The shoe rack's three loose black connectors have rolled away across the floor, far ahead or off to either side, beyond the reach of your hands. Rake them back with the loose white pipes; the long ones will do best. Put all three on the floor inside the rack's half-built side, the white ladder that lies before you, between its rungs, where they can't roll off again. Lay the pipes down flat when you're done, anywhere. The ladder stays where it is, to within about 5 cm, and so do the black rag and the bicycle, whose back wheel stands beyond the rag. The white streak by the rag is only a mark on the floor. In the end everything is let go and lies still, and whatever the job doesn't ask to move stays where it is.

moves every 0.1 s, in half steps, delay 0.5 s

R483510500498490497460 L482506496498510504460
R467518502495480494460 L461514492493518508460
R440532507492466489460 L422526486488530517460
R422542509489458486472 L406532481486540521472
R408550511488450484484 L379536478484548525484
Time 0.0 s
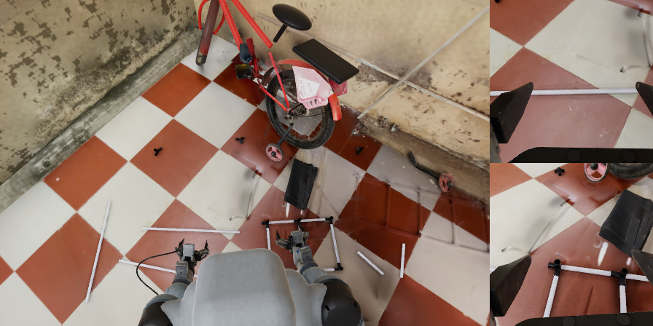C565 R544820323479557579597501524102e587744184 L442823312505560580600500494101e430744167

R400554510487444482493 L372540476481552524493e352440563
R400554513487442482500 L364544475480552527500
R400554513487442482500 L367546472480552527500
R401556514487442480500 L365544474480552527500
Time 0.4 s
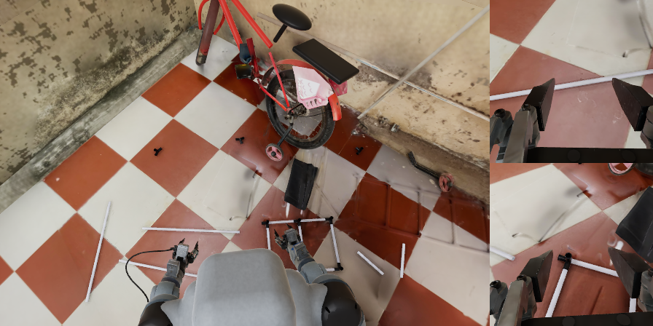C565 R533827324468564570589496545051e593749195 L431827310516566573596508472051e414740172

R401558514487442480500 L364542475482552526500
R405556514487446482500 L365544474482552526500
R411556514487448482500 L366546471479550526500
R425546514491456484500 L367544472479550526500
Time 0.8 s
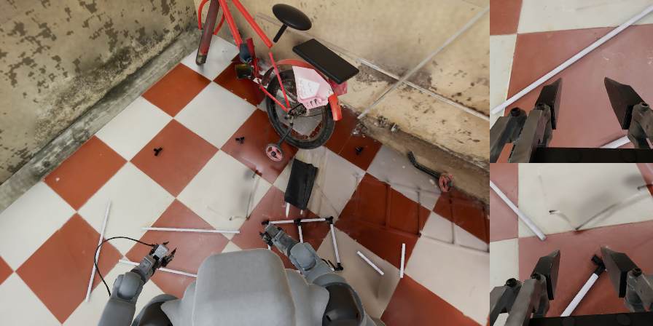C565 R514836325453574548566493575045e600759217 L410834305529577557578516439045e390730183

R442538513492464486500 L366542475480552527500
R463530508494476489500 L372540476481548524500
R474520509497484492500 L378536481482546523500
R490512503498492497500 L400530487486536518500
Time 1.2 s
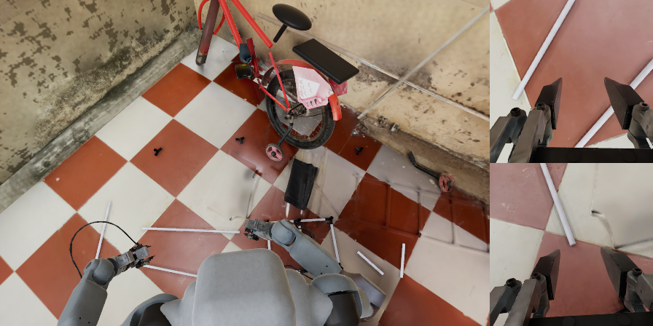C565 R492849326450585516525497597045e596768252 L382843299531590530539517410045e372722204

R497504502e488508494 L422524489490530513500
Re491508484 L444518492493520510500
L462512493495512506500
L485508496497506502500
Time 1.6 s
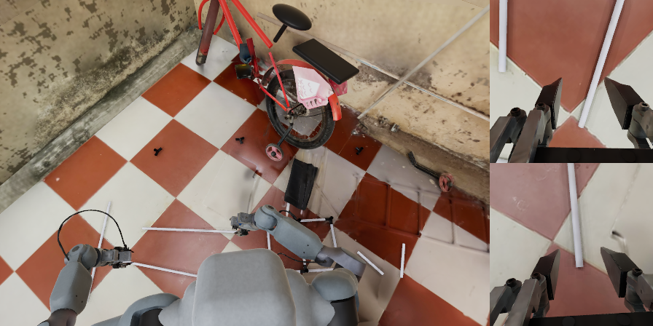C565 R483855327454589503506500600045e588770270 L357851293521598506499507400045e369724219

L495504496
Le497492502
Le497492502
hold
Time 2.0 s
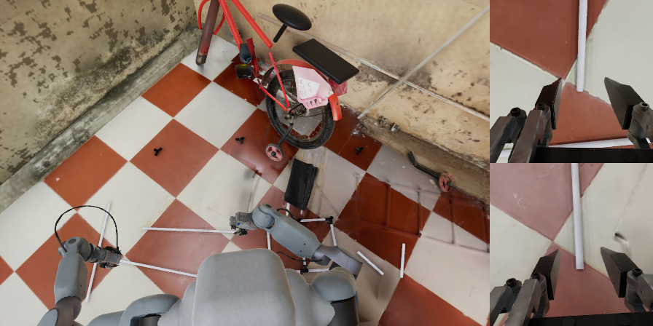C565 R482855328455589502505500600045e586770271 L345855291514599498482500402045e370730226

hold
hold
R498516501 L495514504
R497530500 L494530505
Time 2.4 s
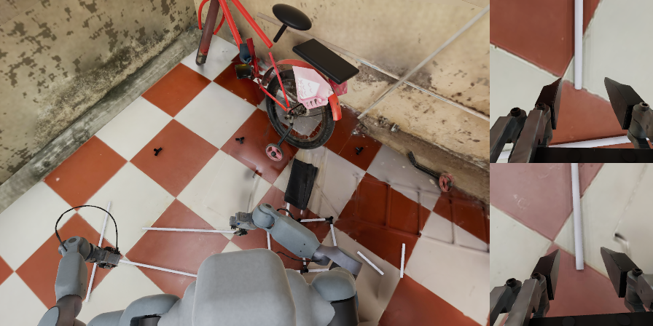C565 R482855328455589502505500600045e586770271 L344856290514599497482500402045e370731227

R499552498 L495554504501500502500
R498566497 L491568502
R502566496 L494566499
R505558496e473512488 L496556498e516528538
R506542498e479510488 L496538498e507512530
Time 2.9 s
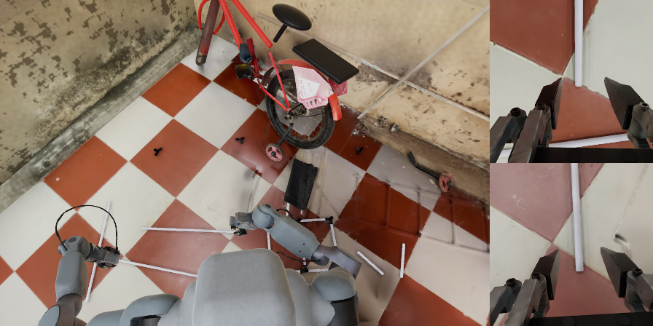C565 R482858328454589503505500600045e584771270 L343858292513599497481500402045e371733229

R502530496 L498528494
R504516502 L499516496
R501504502 L503508498
hold
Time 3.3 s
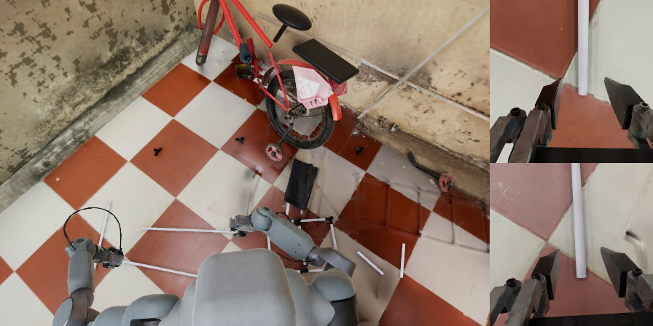C565 R481870328454589503504499600045e580773269 L342870293512599499481501402045e375741234

L503502498
L503502498
L503502498
L503502498
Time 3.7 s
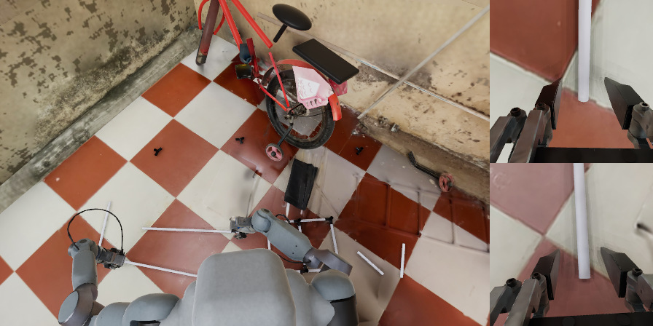C565 R481873327455589502505500600045e578774268 L341874292512599498481500402045e376742238

L503502498
L503502498
L503502498
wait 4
R500504500500500500460 L501502502500500500460
R500506500500500500460 L501506502500500500460
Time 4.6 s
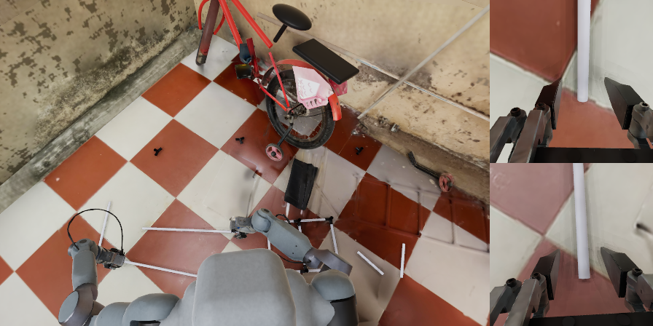C565 R481873327455589502505500600045e578774268 L342874292512599498481500402045e376743238

R500504500500500500468 L500506500500500500467
R502502499500500500487 L496502501501498502487
R502502499500500500490 L497500500500498503490
R502502499500500500490 L497500500498500501490
R502502499500500500490 L497500500500500500490
hold
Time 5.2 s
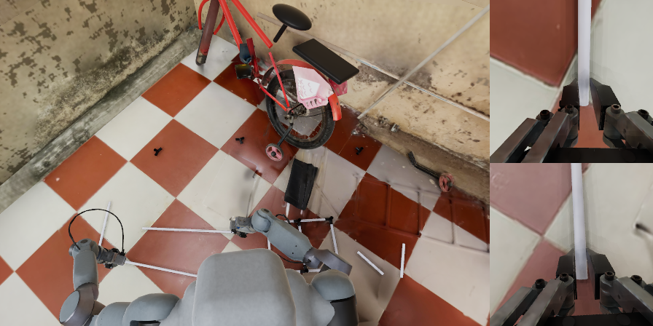C565 R481874328454589502505500600011e578774268 L342875292512599498481500402010e376743238

hold
hold
hold
hold
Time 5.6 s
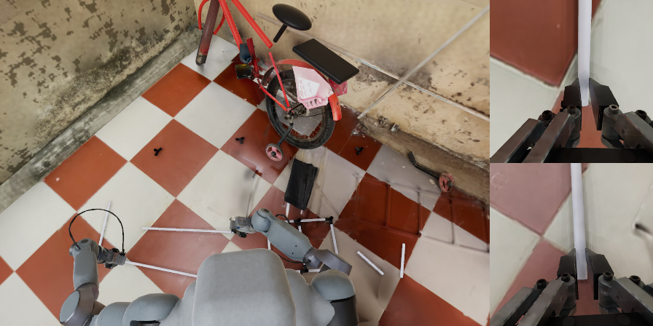C565 R481874328454589503505499600011e578774268 L342875292512599497481500402011e376743238

R506482498
R510460500
R527432500501494502490
R542412496504490505490
R577420492508486507490
R596432481507482510490 Le492488506
R616460471506482508490e598448451 Le490486507
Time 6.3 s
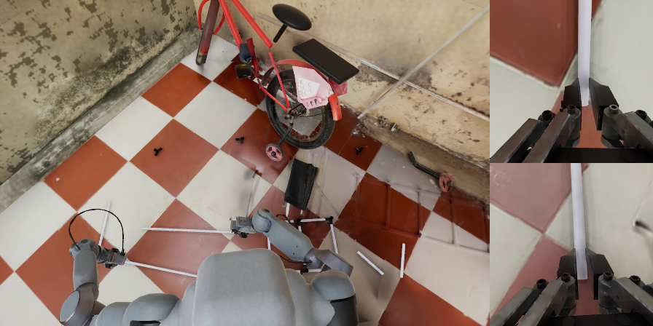C565 R483871327455589502505500600011e582773268 L342875292512599498481500402011e376743238

R618476467507484510490e591444444
R620492457503492510490
R622500453500498510490
R618506447497508510490
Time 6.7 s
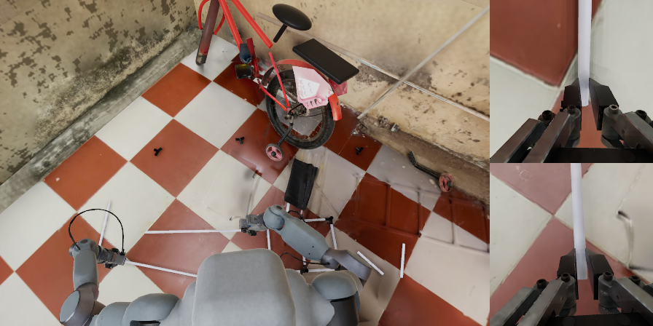C565 R499856325451587501495496600011e597765264 L342875292512599498482501402011e376743238

R617508440496516508490
R613508430492528509490
R611506424489536508490 Le493488508
R604504419487546510490 Le492486509
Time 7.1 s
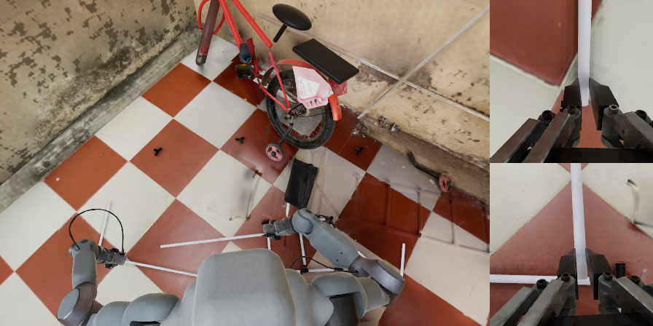C565 R520853319446584500488493599011e614755255 L342875292512599498482500402011e375741239

R598502417484552509490
R584502422484552509490 L502480503
R573500430486552508490 L505460506
R563500440485552506490 L520438533504494499490
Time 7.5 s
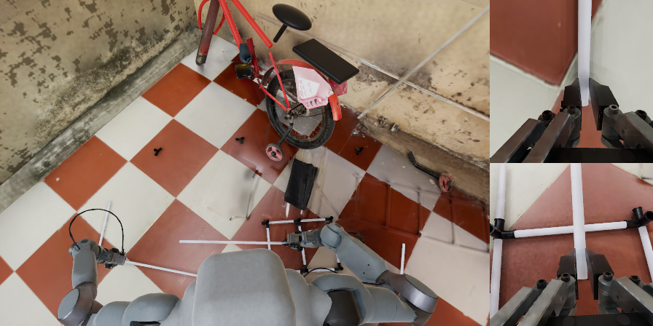C565 R546854306439579508508496600011e628737241 L342875292512599498482500402011e375741239

R555498446483550508490e501462452 L536426555509488498490
R546494461486548508490e496472451 L553436578512486496490
R543494470486548508490 L559450588513484498490
R536492481487546510490 L566468595513482498490
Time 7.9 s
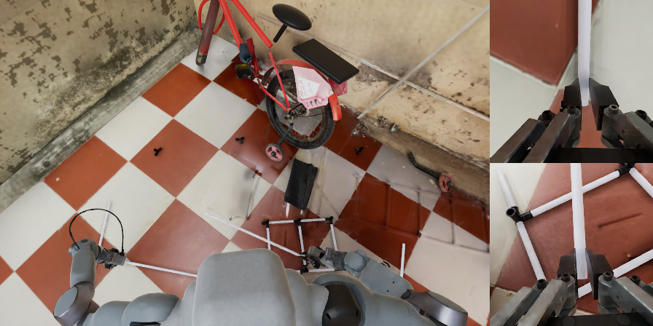C565 R564854292440576525546507589011e633722230 L342871291511599497482499402011e373737238

R532492489487546510490 L564474595514480499490
R527490500486546511490 L567480600516480498490
R523490508484544509490 L568484601516480498490
R519488526487544510490 L567488602514478499490
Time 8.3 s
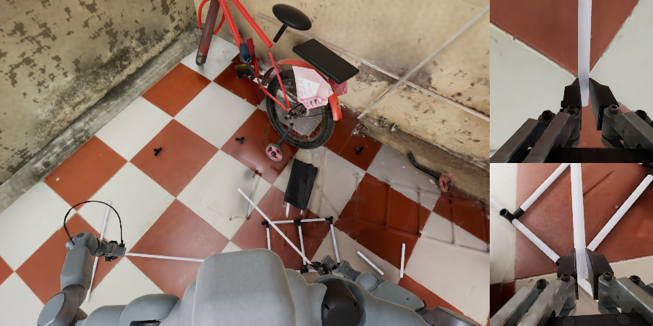C565 R575853284447576537574519565011e634714221 L349859304511599505495505400011e369731235

R512488536488544511490 L567488602514478499490
R508488554488546511490 L568490604516480501490
R503486568488548511490 L565490604516478501490
R495484596493548510490 L568492604516478501490
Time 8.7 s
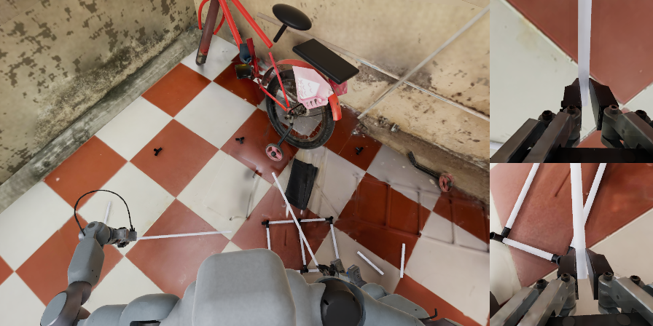C565 R582852284455577545588529538011e632712216 L358856319509599513509513401010e371733236

R489484616494548509490 L564490605517478502490
R482482633496546508490e459592488 L565492604515478504490
R477482640498542507490e450610503 L565492604515478504490
R475484644499540506490 L564494602514478502490
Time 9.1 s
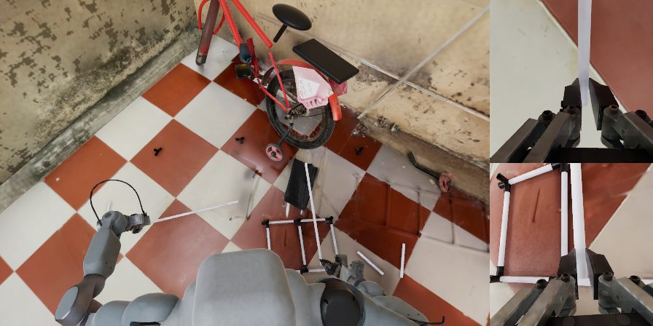C565 R586850293468580551593538498011e629715211 L372856341504597524527522406010e376742242

R475488644500536503490 L560498597512478503490
R471492642498532501490 L559498598512476506490
R472496639498530501490 L560498597512476506490
R472498639500528500490 L559496596512478506490
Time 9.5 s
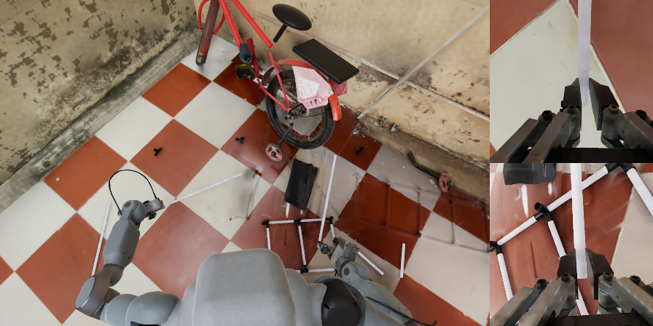C565 R586849317484582555585540465011e622730210 L384856361495594534542533415010e385752251

R473502638499526498490 L555498594509476506490
R472504636496524498490 L548498581506480505490e596518571
R473506638495522496490e406566628 L542498569506484505490e588510561
R476508631496520495490e408550627 L524500545506484501490
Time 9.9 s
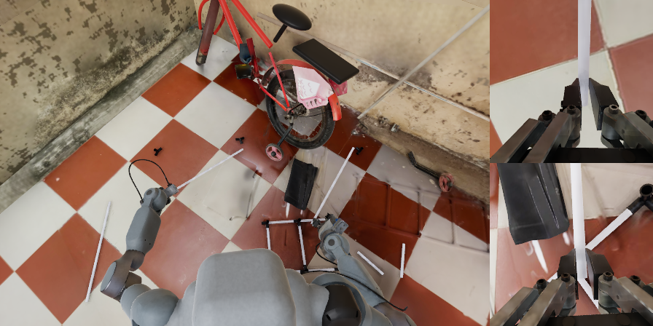C565 R582848344498583555573539444011e610753222 L396856380485590540554542427010e399759264

R474512619496520498490 L514500529504490502490
R482514596495516496490 L502498516
R484512582496512495490 L503498508
R488510554498508497490 L498496504
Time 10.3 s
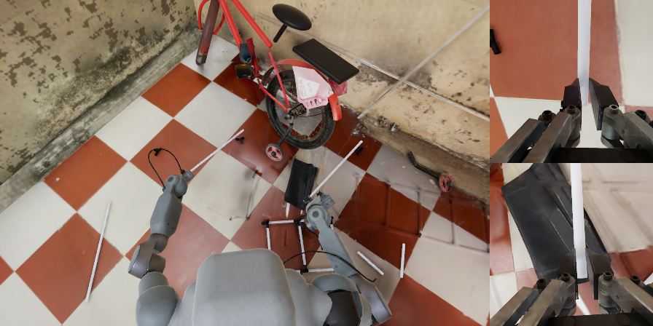C565 R578849371510585552563535431011e595768245 L406855397474587542561549437010e415763277

R489508536 L499496506
R496506515 L499494506
R496502508 L501494504e510504500
R495500504 L501494504e510504500
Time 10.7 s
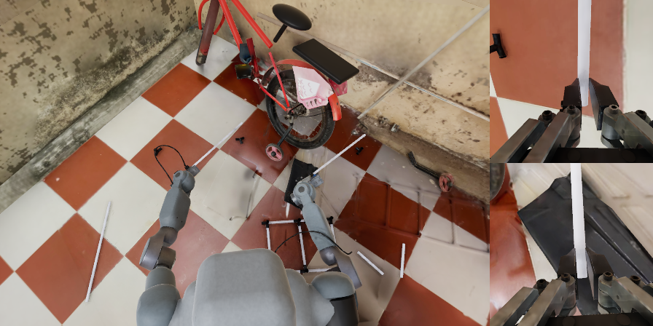C565 R574851390518585549556532423011e582773264 L408856400472586542563550440010e422763282

R494498502 L508498504
R494498502 L505498504
R494498502 L505498504
R494498502 L505498504
